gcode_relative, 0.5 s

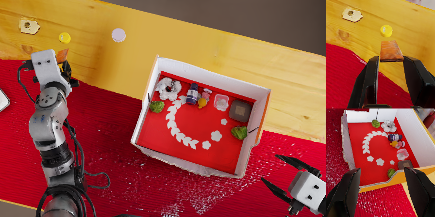R 243 -204 197, 34 77 -54, 94 -30 17, 48. L 369 326 93, 74 35 -58, 44 -90 2, 28. Camera 162 3 857, 21 6 -98, 26 -96 0

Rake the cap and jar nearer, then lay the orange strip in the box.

T1 G91 G1 X1.3 Y0.6 Z0.9 A0.1 B-0.6 C-0.2 S48.4
T2 G91 G1 X0.0 Y0.2 Z-0.3 A0.0 B0.0 C0.0 S0.0
